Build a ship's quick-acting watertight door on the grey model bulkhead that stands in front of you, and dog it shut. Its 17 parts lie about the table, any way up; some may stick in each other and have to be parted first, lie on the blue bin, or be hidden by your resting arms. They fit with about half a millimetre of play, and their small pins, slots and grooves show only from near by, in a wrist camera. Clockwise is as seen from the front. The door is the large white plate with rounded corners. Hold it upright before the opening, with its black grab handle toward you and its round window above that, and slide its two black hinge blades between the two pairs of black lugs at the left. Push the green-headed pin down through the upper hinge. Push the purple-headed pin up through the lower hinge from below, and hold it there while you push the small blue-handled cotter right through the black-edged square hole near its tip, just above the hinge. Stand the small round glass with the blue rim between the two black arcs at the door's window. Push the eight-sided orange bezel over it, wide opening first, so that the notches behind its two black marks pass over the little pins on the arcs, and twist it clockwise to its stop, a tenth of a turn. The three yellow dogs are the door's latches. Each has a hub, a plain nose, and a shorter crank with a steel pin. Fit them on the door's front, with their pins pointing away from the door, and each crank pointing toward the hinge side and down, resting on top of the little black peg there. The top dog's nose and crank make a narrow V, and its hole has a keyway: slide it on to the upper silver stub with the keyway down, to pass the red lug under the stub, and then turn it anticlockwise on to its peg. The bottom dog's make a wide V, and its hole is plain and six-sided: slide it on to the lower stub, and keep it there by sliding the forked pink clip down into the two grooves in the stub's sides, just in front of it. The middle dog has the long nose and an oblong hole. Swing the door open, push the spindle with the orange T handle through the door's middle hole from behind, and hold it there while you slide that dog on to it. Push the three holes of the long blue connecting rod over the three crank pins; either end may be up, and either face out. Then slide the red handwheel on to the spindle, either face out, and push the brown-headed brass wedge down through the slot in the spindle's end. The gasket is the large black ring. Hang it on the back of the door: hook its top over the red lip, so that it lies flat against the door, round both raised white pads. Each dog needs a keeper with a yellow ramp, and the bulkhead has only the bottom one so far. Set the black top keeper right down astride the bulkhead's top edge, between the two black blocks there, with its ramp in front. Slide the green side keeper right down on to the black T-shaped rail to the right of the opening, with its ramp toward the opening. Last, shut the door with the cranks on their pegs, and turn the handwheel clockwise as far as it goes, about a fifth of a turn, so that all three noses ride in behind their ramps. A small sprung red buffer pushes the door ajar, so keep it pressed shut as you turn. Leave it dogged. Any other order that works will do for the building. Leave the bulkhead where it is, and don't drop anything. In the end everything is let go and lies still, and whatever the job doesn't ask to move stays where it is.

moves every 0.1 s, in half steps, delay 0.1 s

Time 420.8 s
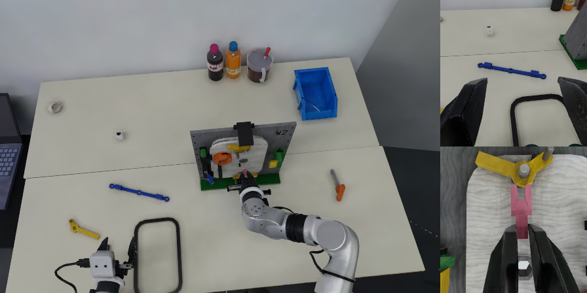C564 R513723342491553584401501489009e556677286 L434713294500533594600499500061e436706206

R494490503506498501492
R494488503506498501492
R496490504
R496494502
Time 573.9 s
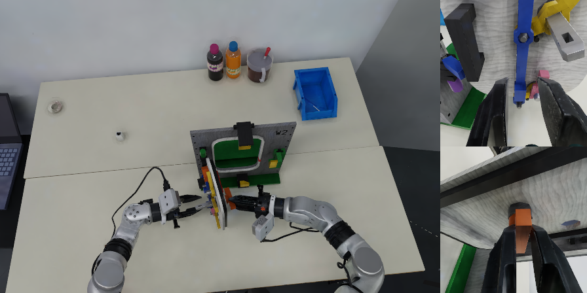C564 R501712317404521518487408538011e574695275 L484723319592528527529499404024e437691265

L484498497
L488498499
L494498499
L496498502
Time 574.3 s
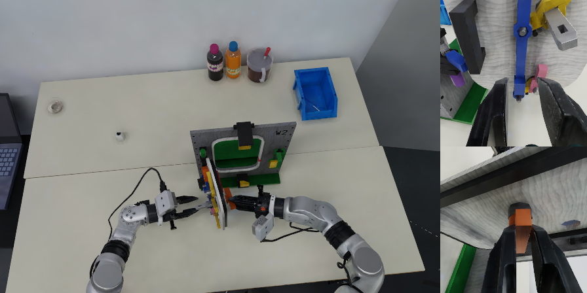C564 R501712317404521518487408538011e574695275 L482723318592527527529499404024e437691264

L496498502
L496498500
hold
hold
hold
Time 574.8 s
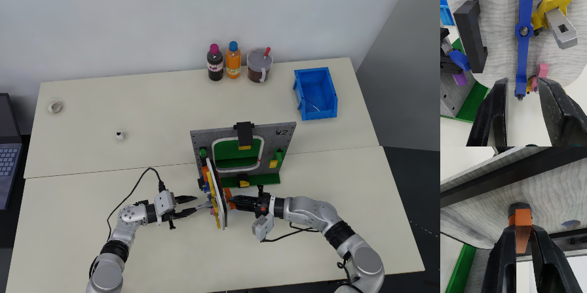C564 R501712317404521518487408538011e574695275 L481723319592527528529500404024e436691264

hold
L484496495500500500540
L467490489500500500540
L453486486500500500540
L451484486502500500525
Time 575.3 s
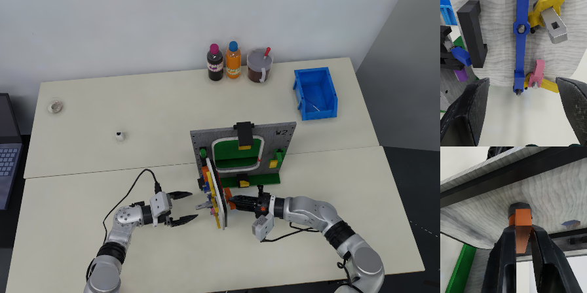C564 R501712317404521518487408538011e574695275 L478722317592527528529499404063e435690262

L448490471501496492512
L446496455497492486500
L450498449498492482500
L463496443498494478500
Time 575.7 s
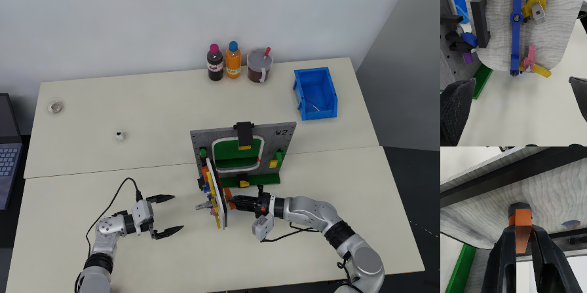C564 R501712317404521518487408538011e574695275 L468721311592523531533497406081e431690257

L463494437498490478500
L465492437498490478500e479506440
L474490435498490476500e481506438
L478488434498488474500
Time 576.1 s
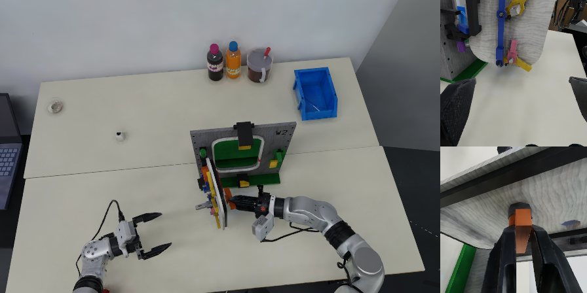C564 R501712317404521518487408538011e574695275 L460722300592512537538488408081e427690247

L483480438500486474500
L485482440498484474500
L487490445496482476500
L484494448494480477500
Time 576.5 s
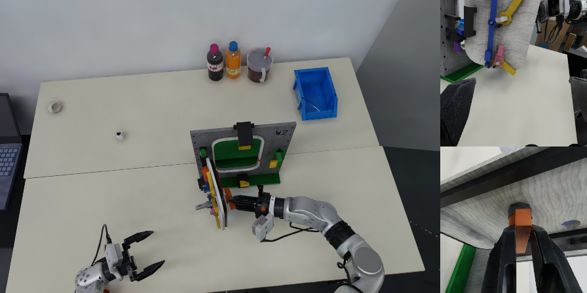C564 R501712317404521518487408538011e574695275 L457720288589499546545480413081e425690237

L474494454495474486500
L467486461501470492500
L453486466500466504500
L447488469501466512500
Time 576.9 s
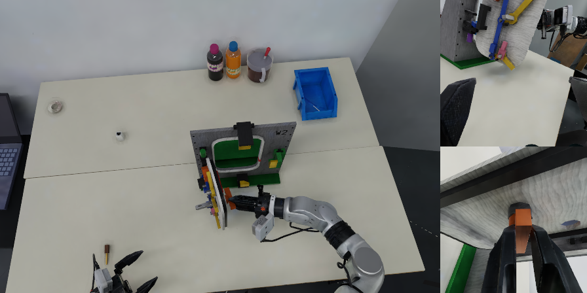C564 R501712317404521518487408538011e574695275 L451722278578496563558469425081e425689226

L441498467496466520500
L439502466494468524500
L437510466492468527500
L437516464488470527500
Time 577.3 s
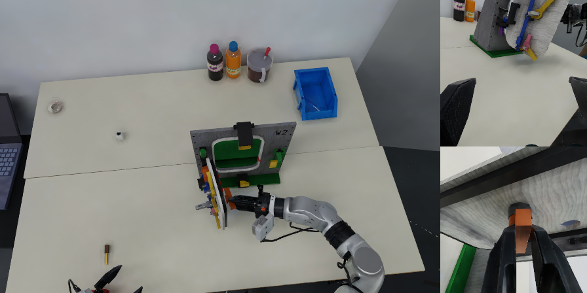C564 R501712317404521518487408538011e574695275 L438722270560509579578474443081e427683218

L433522458485470529500
L432528452481470530500
L432536450479472530500
L435542446477472530500e513498463
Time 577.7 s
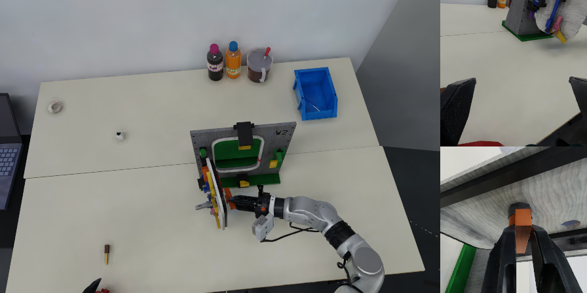C564 R501712317404521518487408538011e574695275 L428725265545523586589484457081e428681214

L454536456480480520500e513502463
L470544455476488516500
L473546461477492514500
L472552455477488512500
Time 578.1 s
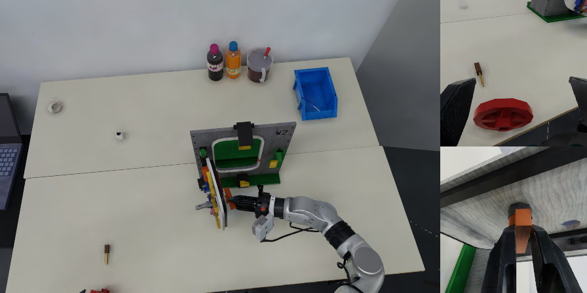C564 R501712317404521518487408538011e574695275 L420729260531534589595494469081e430681210

L480546456479490508500e510512475
L487544461479494506500e510512477
L491540467481498506500
L494536473482500504500
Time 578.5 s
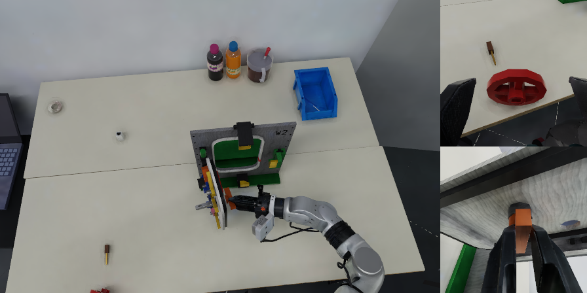C564 R501712317404521518487408538011e574695275 L416735257524541588597498475081e431684207

L496536472484498503500
L499534470484498501500
L498532472484498501500
L497532470484498503500
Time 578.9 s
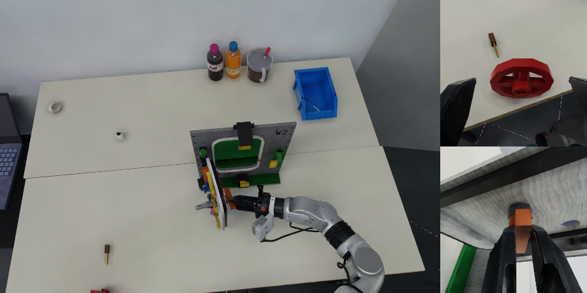C564 R501712317404521518487408538011e574695275 L415738256522544587597500475081e431686207

L498532472484498501500
L500526474486498501500
L502520474488498499500
L504516474488498499500
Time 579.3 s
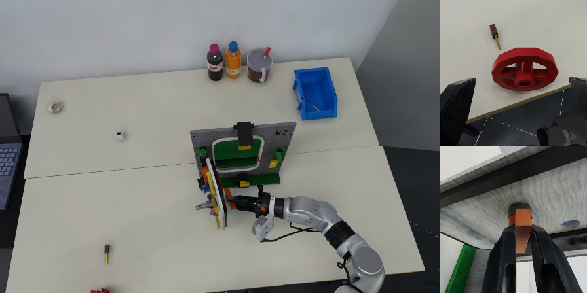C564 R501712317404521518487408538011e574695275 L414740255521546586597500476081e431687207

L504516476490500499500
L504514476490500499500
L506514478490500499500
L504510482492500499500
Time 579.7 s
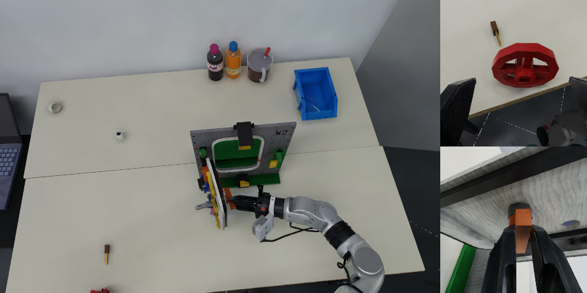C564 R501712317404521518487408538011e574695275 L414742253520549585597500477081e431687206

L503506492
L502502496
L500502496
hold
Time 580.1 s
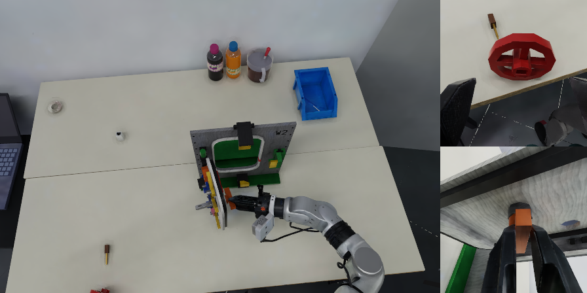C564 R501712317404521518487408538011e574695275 L414742253521550584597499477081e431687206

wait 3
L499504506
L503506510498502500500
L505508514
L505508516498504500500
L506508519
L505506514
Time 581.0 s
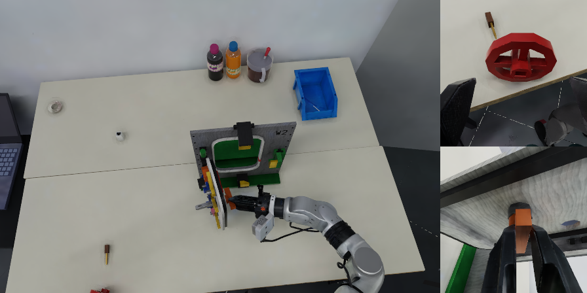C564 R501712317404521518487408538011e574695275 L415743254522551584597499475081e431687207

L503504508
L503500506
L503500506
L504500504
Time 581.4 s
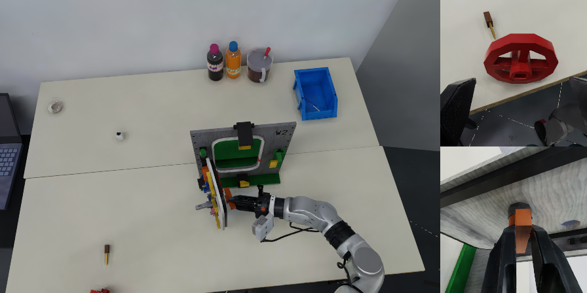C564 R501712317404521518487408538011e574695275 L415744255522551583597499475081e431688207

L502500504
hold
hold
hold
hold
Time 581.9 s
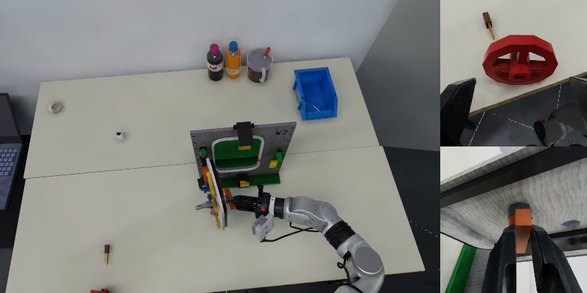C564 R501712317404521518487408538011e574695275 L416744256522551583597499475081e430688208

L501504510
L502508518
L503508514
L503510508
L503510510
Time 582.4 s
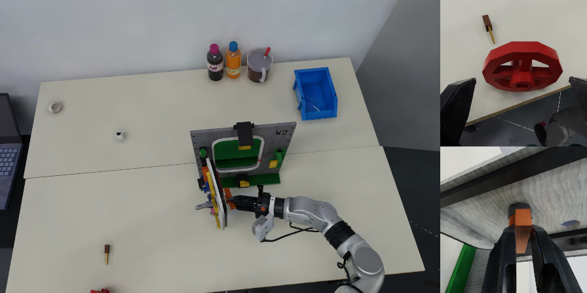C564 R501712317404521518487408538011e574695275 L416745258522550583597499475081e430688209

L505510514
L505510510
L505508510
L505508512500502502500
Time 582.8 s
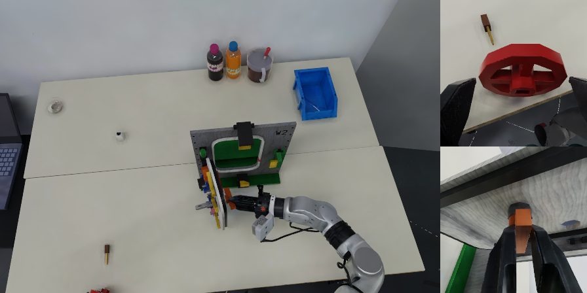C564 R501712317404521518487408538011e574695275 L417747261522551583597499475081e430689209

L505506510
L503504506
hold
hold
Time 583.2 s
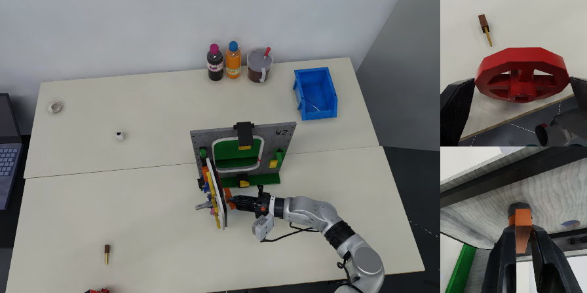C564 R501712317404521518487408538011e574695275 L417748262523551583597499474081e430690210

hold
hold
L500500500500500500479
L500500500500500500479
L500500500500500500488
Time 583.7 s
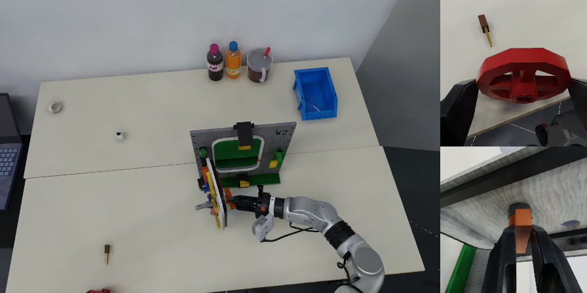C564 R501712317404521518487408538011e574695275 L417748262523551583597500474074e429690210

L500500500500500500488
L500500500500500500488
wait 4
L500486500
L500470500
L500456502
L495448510508498499490
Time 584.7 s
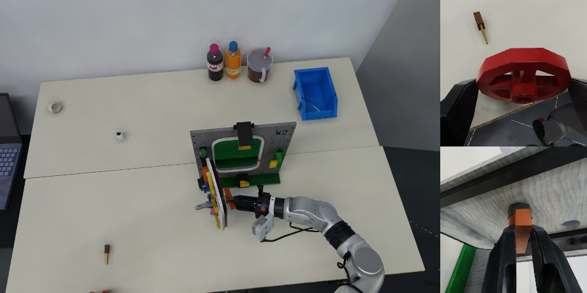C564 R501712317404521518487408538011e574695275 L418746261524554581596499472074e429687211

L495462514508498499490
L495478512508496499490
L495490508506496501490
L496494504
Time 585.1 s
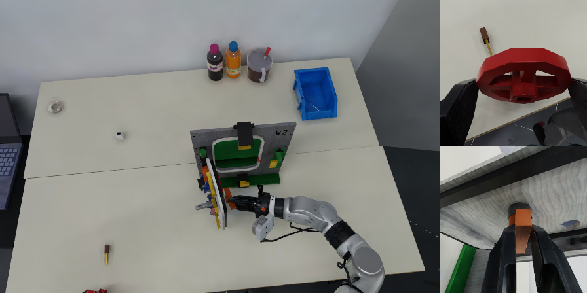C564 R501712317404521518487408538011e574695275 L418741262524552582596499473074e429682212

L494494501
L496496500
L496496502
hold
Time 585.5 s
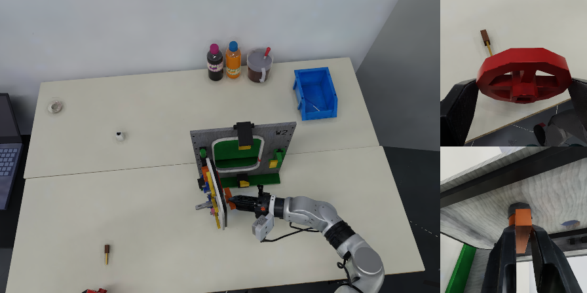C564 R501712317404521518487408538011e574695275 L418740262524551583596499473074e429682212

hold
hold
hold
L509488509509502511490
L516476520520504520490
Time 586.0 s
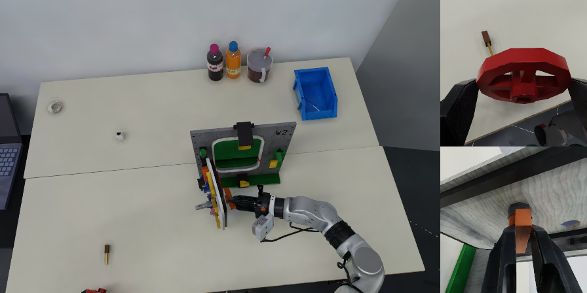C564 R501712317404521518487408538011e574695275 L417740262522550584597500475074e429682212

L534476527528510529490
L540480530531510531490
L546486526531510533490
L548486526531512533490
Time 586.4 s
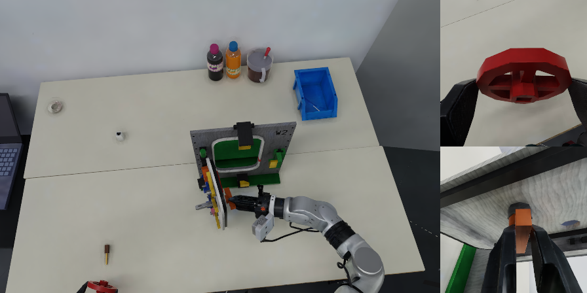C564 R501712317404521518487408538011e574695275 L420736267514539591595522476074e429683211

L548486526529512533490
L548484528529512533490
L546488528529510535490
L544486530531512537490
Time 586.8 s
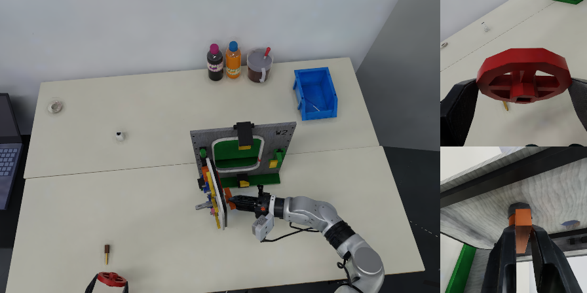C564 R501712317404521518487408538011e574695275 L427733273511521597586546480074e431689207

L543484532531512539490
L541484532531510539490
L542484530531510537490
L542484530531508537490
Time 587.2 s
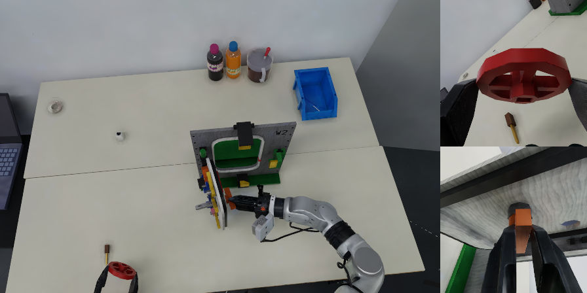C564 R501712317404521518487408538011e574695275 L433730277512507599576564487074e433696204

L541482532531510539490
L541482532531508539490
L541478532533508539490
L542478530533508539490
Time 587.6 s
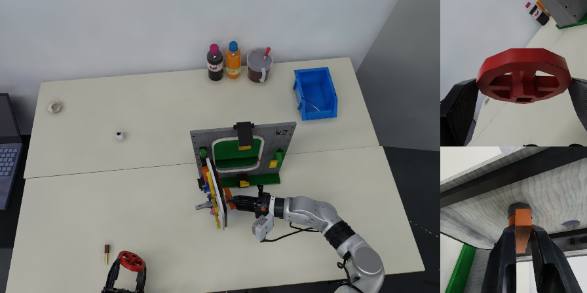C564 R501712317404521518487408538011e574695275 L439728283516491598561579498074e436704205

L542478530535508539490
L542480530535508539490
L540480530533508539490
L538482529533506539490
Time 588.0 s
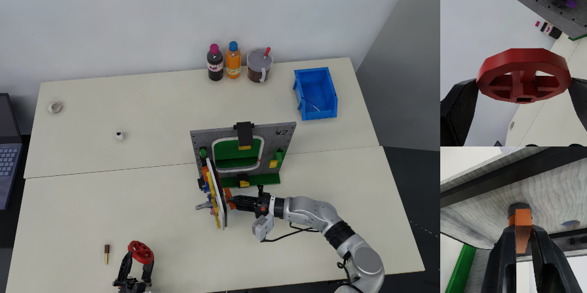C564 R501712317404521518487408538011e574695275 L446725288523476594543589513074e439712208

L540484528533506539490
L540484528533506537490
L540484528533506537490
L540482528533506537490
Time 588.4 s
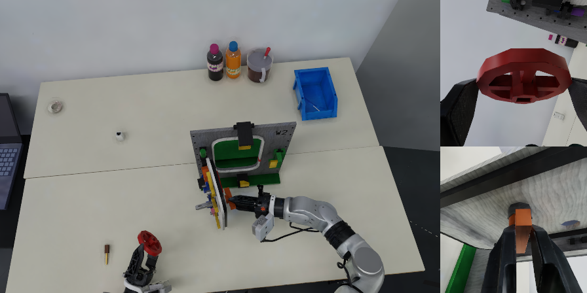C564 R501712317404521518487408538011e574695275 L453722294533463587523592531074e440718214

L540484528535504539490
L540482528535504539490
L540482528535504539490
L540480526535506537490
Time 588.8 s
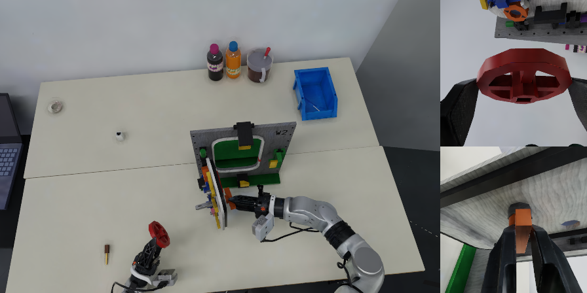C564 R501712317404521518487408538011e574695275 L458720298543456579507589546074e441721221

L540480528537506537490
L542480528537506537490
L542480528537506537490
L542480526537506537490
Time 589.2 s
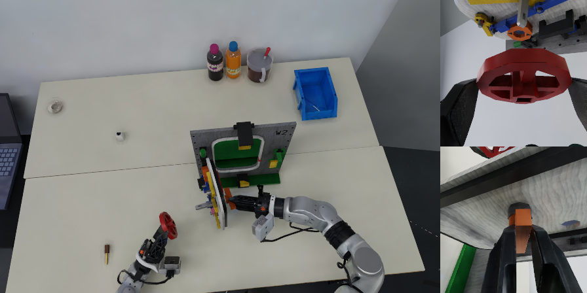C564 R501712317404521518487408538011e574695275 L465717304556451567490576564074e441723230

L538480523535506535490
L534482521529504531490
L529484517526504526490
L521486510519504518490
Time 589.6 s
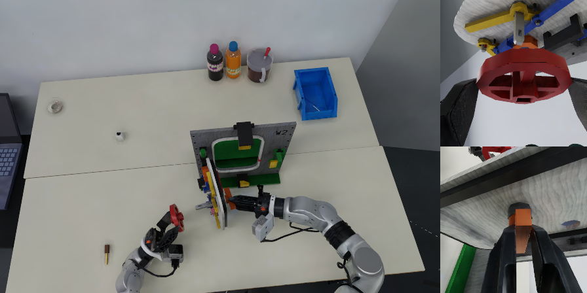C564 R501712317404521518487408538011e574695275 L470716308566452558480563575074e442723237

L517484510517504514490
L517482510517504514490
L519480512519502516490
L521482510521502516490e490484527
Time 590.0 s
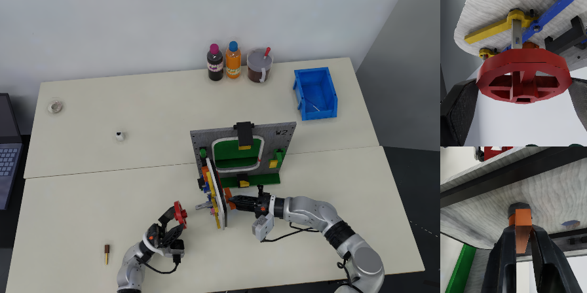C564 R501712317404521518487408538011e574695275 L472715309570454554477558578074e442723240

L521482512521504516490e487480529
L513480509517502510490
L510482505512502503490
L506480503510502503490
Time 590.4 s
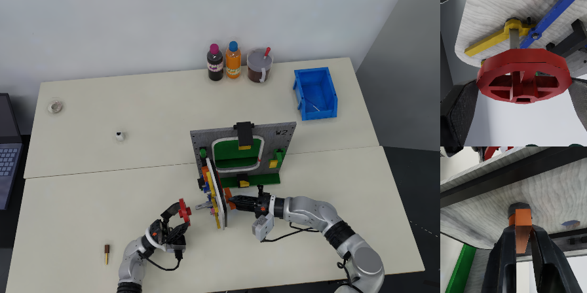C564 R501712317404521518487408538011e574695275 L474715310574456551474551582074e441721243

L504480502510502501490
L504480502510502501490
L504480502510500501490
L504478502508500501490
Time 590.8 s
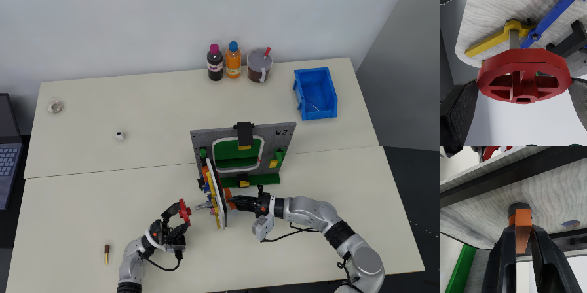C564 R501712317404521518487408538011e574695275 L474715310574456550474550583074e441721243

L504484502506502501490
L502488502
L500494500
hold
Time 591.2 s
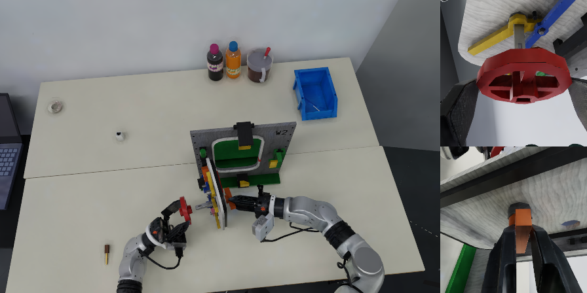C564 R501712317404521518487408538011e574695275 L475713311575454548475547585074e441720244

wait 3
L506500501
L512498503502500502490
L516498503
L514500501
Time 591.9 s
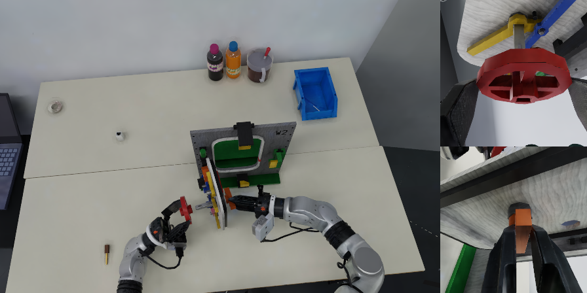C564 R501712317404521518487408538011e574695275 L476713311575454548474548584074e441720244

L510500499
L506500499e496494504
L506500499
L504498500
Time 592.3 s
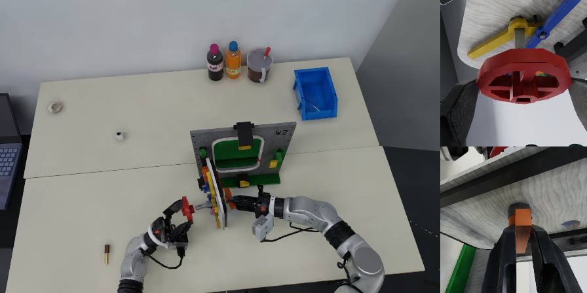C564 R501712317404521518487408538011e574695275 L477713311575455548474547584074e441720244

L504498500
hold
hold
hold
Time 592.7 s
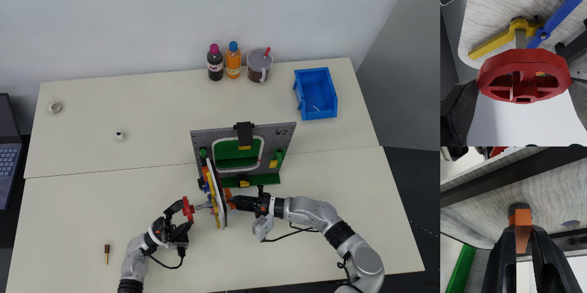C564 R501712317404521518487408538011e574695275 L477713311575455548474547585074e440720244

hold
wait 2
L504498502
L508498503
L510500503
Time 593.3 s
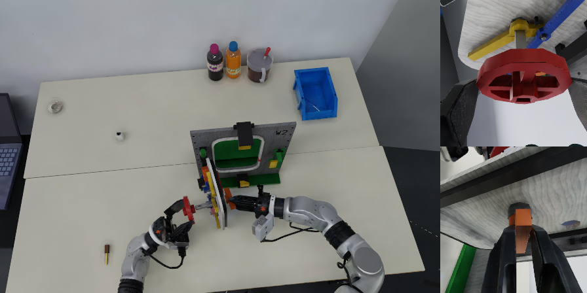C564 R501712317404521518487408538011e574695275 L477713311575455548474547585074e440720244

L514500503
L510500503
L508502501
L506502501
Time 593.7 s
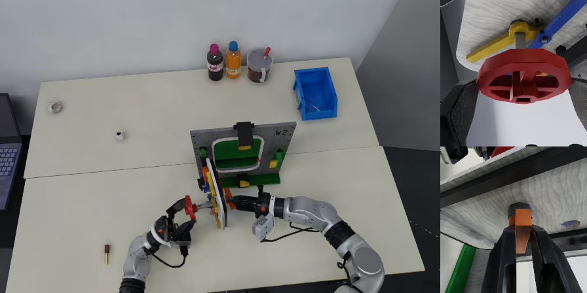C564 R501712317404521518487408538011e574695275 L479712312575454548474547585074e441720245

L504500500
L504500500
L504500500
hold
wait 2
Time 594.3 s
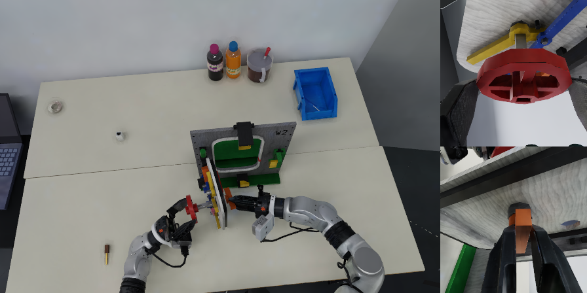C564 R501712317404521518487408538011e574695275 L479713312575455548474547585074e441720245

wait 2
L506500501
L512500503
L510500503
L512500503
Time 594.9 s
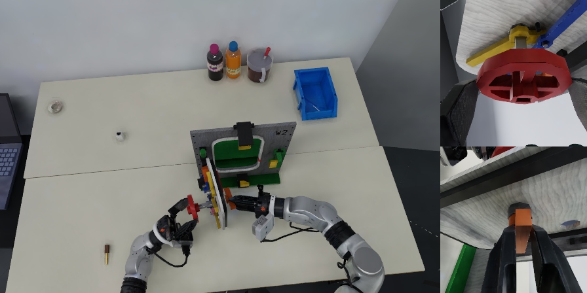C564 R501712317404521518487408538011e574695275 L481713312575455548475547585074e442721245

L514500503
L512500503
L506500503e493492505
L504500500e492490505
